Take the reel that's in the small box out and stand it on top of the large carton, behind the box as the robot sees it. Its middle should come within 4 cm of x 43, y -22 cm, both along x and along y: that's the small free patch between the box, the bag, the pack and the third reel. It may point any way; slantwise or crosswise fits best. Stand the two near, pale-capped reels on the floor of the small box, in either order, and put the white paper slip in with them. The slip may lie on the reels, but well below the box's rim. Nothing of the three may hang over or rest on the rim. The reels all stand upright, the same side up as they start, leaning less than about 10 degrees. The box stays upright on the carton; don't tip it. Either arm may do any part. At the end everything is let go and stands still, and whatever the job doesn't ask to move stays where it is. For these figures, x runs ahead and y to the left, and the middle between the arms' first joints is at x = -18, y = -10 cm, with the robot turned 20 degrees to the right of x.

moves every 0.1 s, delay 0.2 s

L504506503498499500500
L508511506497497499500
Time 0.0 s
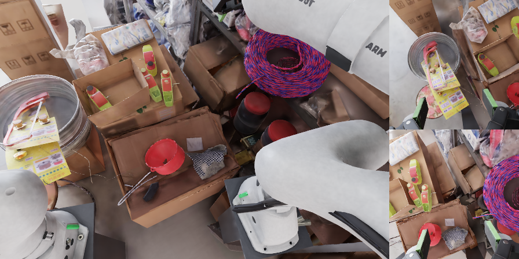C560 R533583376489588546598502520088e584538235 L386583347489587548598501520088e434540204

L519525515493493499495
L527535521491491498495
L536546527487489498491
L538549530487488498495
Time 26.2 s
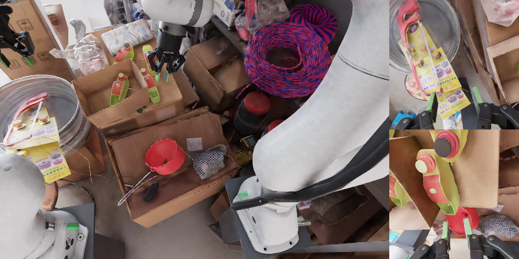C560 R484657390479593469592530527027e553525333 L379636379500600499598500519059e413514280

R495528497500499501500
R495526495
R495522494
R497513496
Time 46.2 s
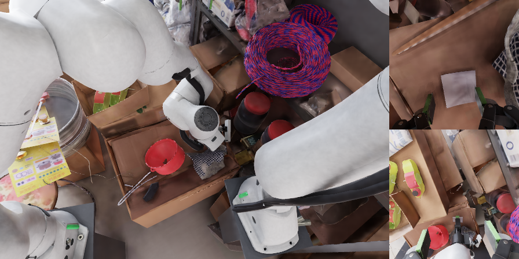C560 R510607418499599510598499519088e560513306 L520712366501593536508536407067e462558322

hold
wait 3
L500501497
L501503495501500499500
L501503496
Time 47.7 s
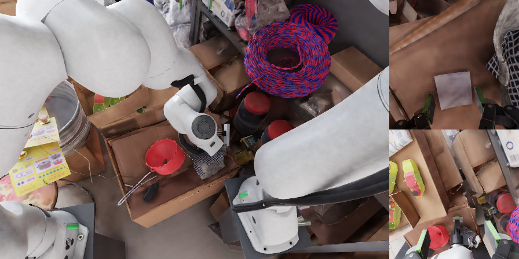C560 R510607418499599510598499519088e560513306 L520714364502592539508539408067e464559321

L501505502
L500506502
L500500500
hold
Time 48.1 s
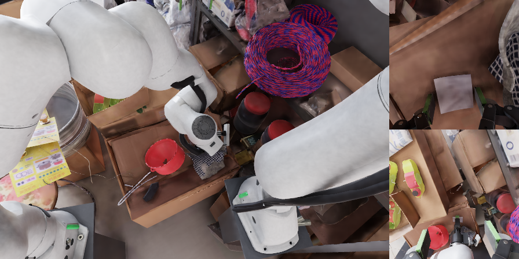C560 R510607418499599510598499519088e560513306 L520716365503592540508539408067e464560322

hold
hold
L500502501
L500504502
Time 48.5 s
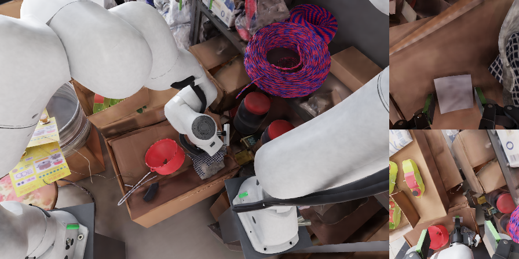C560 R510607418499599510598499519088e560513306 L520716365503592540508539408067e464560322

L500504502500500500473
L500504502500500500473
L500504501500500500475
L498505498499500501486e502506502
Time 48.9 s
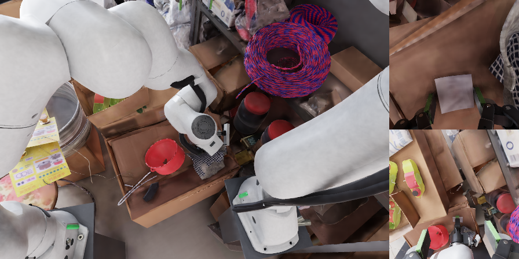C560 R510607418499599510598499519088e560513306 L521715365503592540508539409059e464560322

L497506497
L497507496
L498505497
L498505498
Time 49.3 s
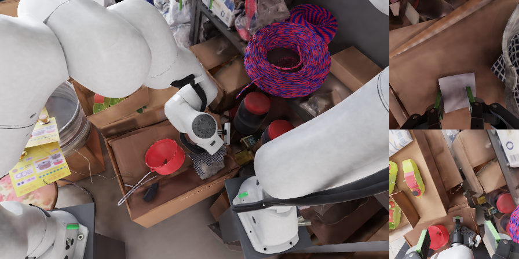C560 R510607418499599510598499519088e560513306 L521714366503592540508540409040e464559321

L498505498e502508503
L498505498
L497500496
L497495494
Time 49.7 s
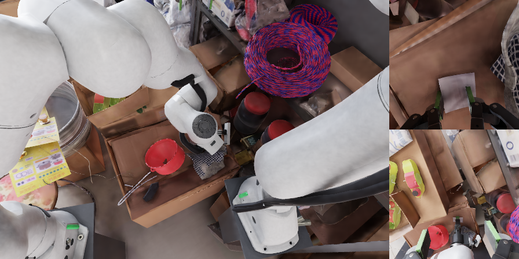C560 R510607418499599510598499519088e560513306 L521714365503592540508540409040e464559321

L498492494500500500516
L500490496501500500516
L500494497500500500525
L500496497500500500515
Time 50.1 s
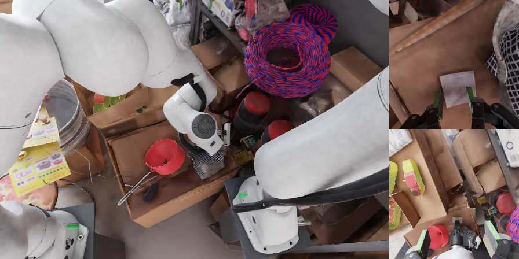C560 R510607418499599510598499519088e560513306 L520712363503592540508539408052e463557320

L500497499500500500511
hold
hold
hold
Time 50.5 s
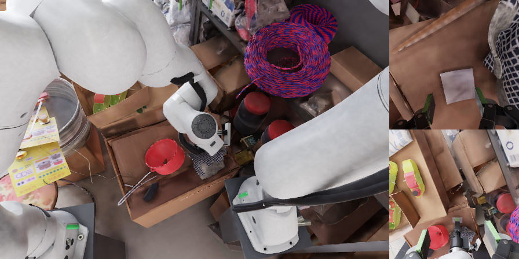C560 R510607418499599510598499519088e560513306 L520710363503592540508539408067e463555320

hold
L500501499499496500500
L501501499498492499500
L501501498496484499488
L501501498494477498488
L502502497493470498477
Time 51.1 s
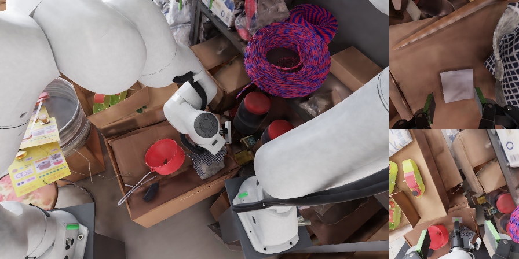C560 R510607418499599510598499519088e560513306 L520710362500593538518537409066e463556320

L503502497492466497487
L504502496491466497476
L504502497491466497487
L503502497491466497475
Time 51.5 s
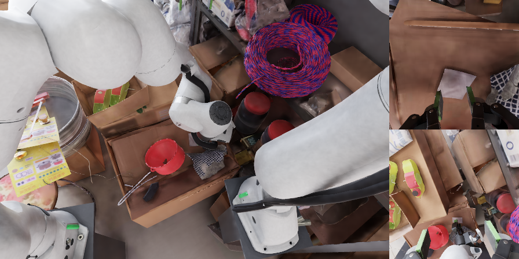C560 R510607418499599510598499519088e560513306 L521711361489596525559526424042e461557322

L504502496491466497486
L503501497492470497478
L502501498493474498488
L503501498495480498485
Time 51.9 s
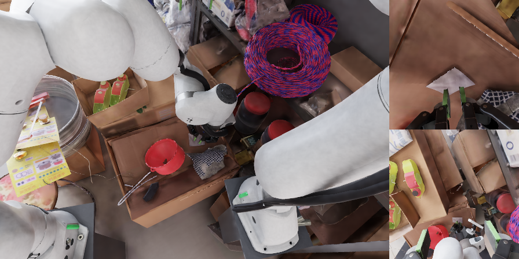C560 R510607418499599510598499519088e560513306 L521711359486599506591515461018e458560326

L503501498496484499494
L502501499498489499493
L501501500498494499500
hold
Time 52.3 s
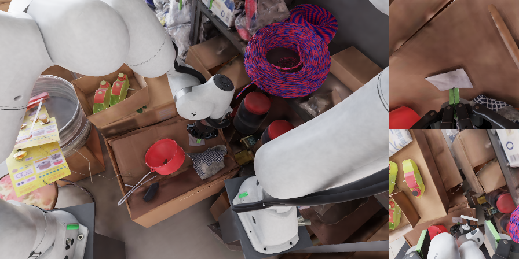C560 R510607418499599510598499519088e560513306 L522711358489599495599511488002e455561328

Le504500498
Le505499497
hold
hold
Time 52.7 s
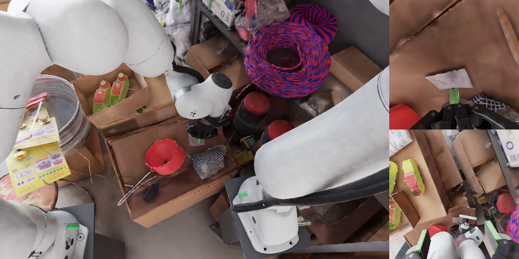C560 R510607418499599510598499519088e560513306 L522712358490599493599510491000e455562329

hold
hold
hold
hold
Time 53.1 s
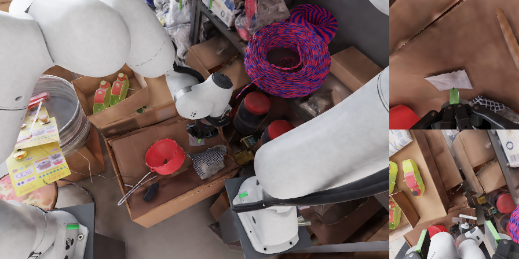C560 R510607418499599510598499519088e560513306 L522712359490599493599510491000e456562328

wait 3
L498502498500506503500
L495503497500511505500
L497503499500509504500
L497504500500509503500
L494506500499511504500
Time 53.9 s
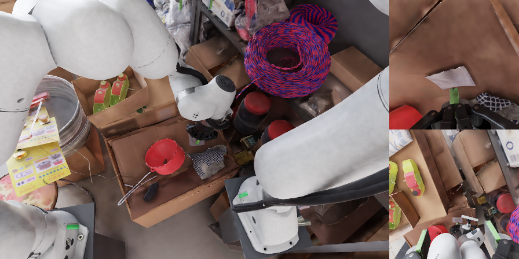C560 R510607418499599510598499519088e560513306 L521712357485599494597514481000e457562327

L497504498499509504500
L501504501500504502500
L500506504
L499508504
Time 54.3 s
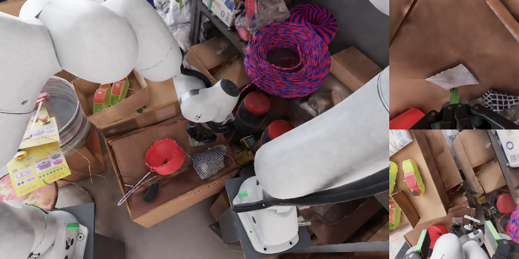C560 R510607418499599510598499519088e560513306 L519713357479598495593519469000e459563327

L501507503
L501505502
L501505503
L500506503
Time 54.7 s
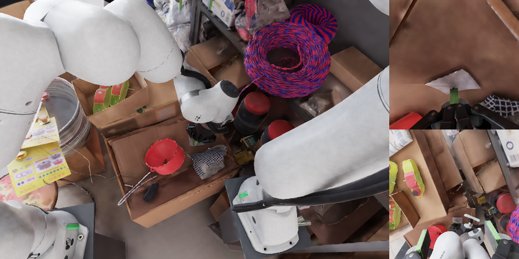C560 R510607418499599510598499519088e560513306 L519715358479598496593519469000e459565327

L501506503
L500500500
hold
hold
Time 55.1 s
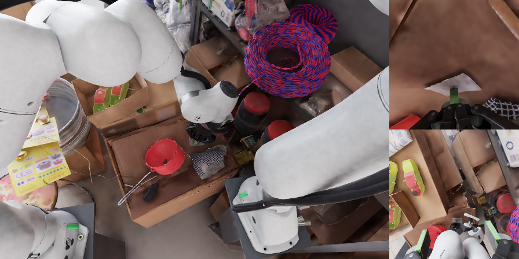C560 R510607418499599510598499519088e560513306 L519716358479598495593519469000e460566328

hold
L500502501
L500504502
L500504501
L500504501
L500504501
L500504501
L500504501
L500504501
L500504501
L500504501
L500503503
L501503504
L501502505
L502501507
L503501508
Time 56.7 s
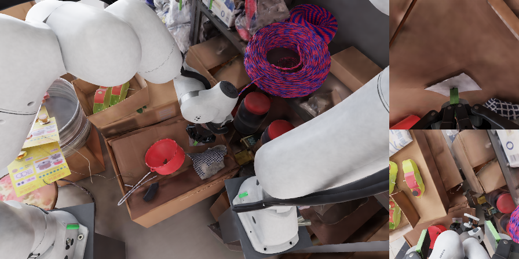C560 R510607418499599510598499519088e560513306 L519716358479598496593519468000e460566328

L503501508
L503501508
L503501508
L503500508
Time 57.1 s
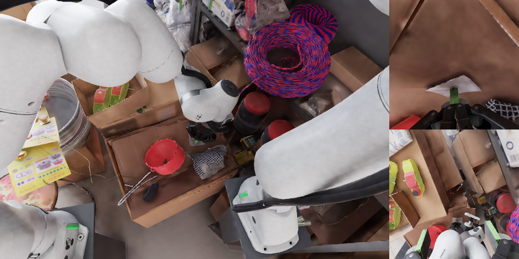C560 R510607418499599510598499519088e560513306 L519716359478598496593519468000e460566328

L503501507
L503501507
L503501507
L502501506
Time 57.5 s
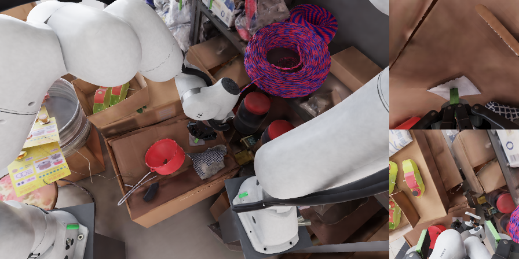C560 R510607418499599510598499519088e560513306 L520715361479598496593519469000e460566328

L503500507
L503500508
L503500507
L503500507
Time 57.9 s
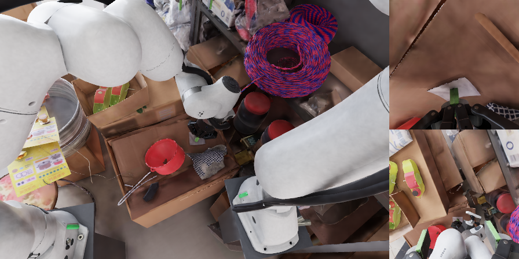C560 R510607418499599510598499519088e560513306 L521715362478598496593519469000e459567328

L503500507
L503500508
L502501507
L502501506
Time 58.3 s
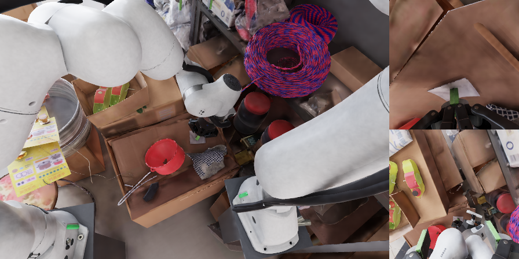C560 R510607418499599510598499519088e560513306 L521714364478598496593519469000e459567328

L502501505
L501502504
L501502504
L501502504
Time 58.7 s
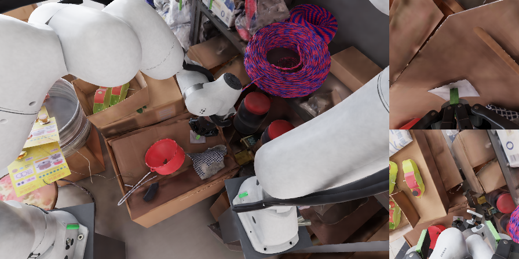C560 R510607418499599510598499519088e560513306 L521714364479598496593519469000e459567328

L501502504
L501502504
L501502504
L501496501
L502490499
L501488498501506500514
L499490496502511501505
L499497498504519500515
L499500501506527500506
L497502503508532500525
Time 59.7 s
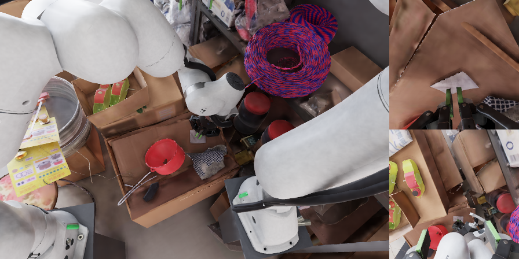C560 R510607418499599510598499519088e560513306 L522710364478598501588520457009e459563327

L498502504508534500515
L498501503508534500529
L497501504508534500519
L498501503507531500526
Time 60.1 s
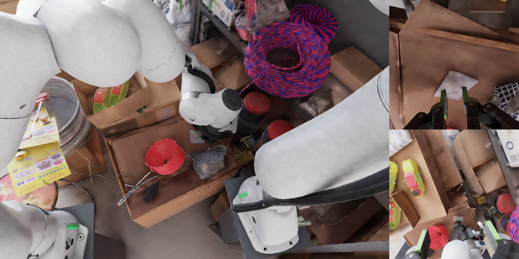C560 R510607418499599510598499519088e560513306 L522710365483596521558527423030e461559324

L499501503507528499520
L499501504506522499517e507497493
L499501502504517499507
L500500502503511500508
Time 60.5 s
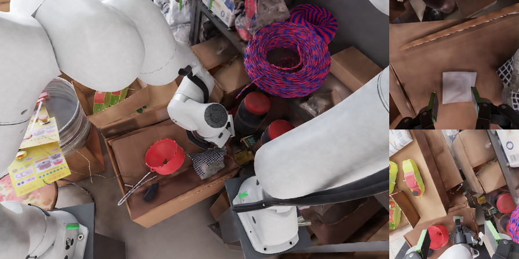C560 R510607418499599510598499519088e560513306 L521711366496593535519535408058e462557321

L500500501502507500500
hold
hold
hold
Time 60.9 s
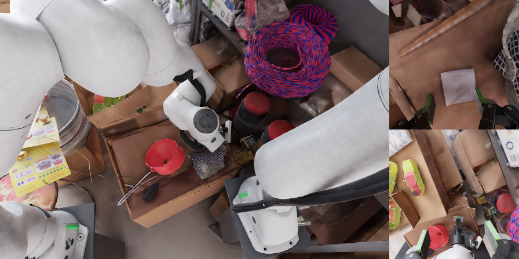C560 R510607418499599510598499519088e560513306 L521711366502592539504539408067e464557320

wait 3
L501502499
L501504498501499500500
L501507496
L502508496
L502508500
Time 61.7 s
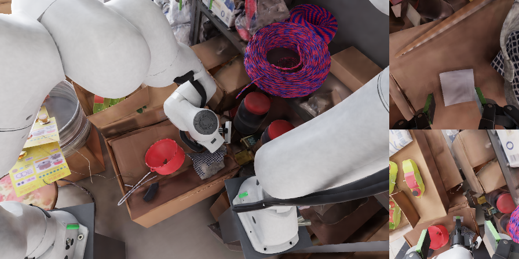C560 R510607418499599510598499519088e560513306 L521711365502592539505539408067e464557320

L500507504
L500505503
L501504501
L501504501
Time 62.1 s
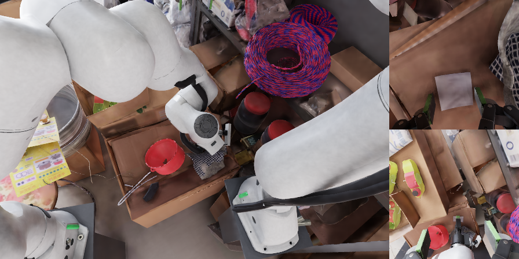C560 R510607418499599510598499519088e560513306 L521714365502592540505540408067e466559320

L501506502
L501506502
L500500500
hold
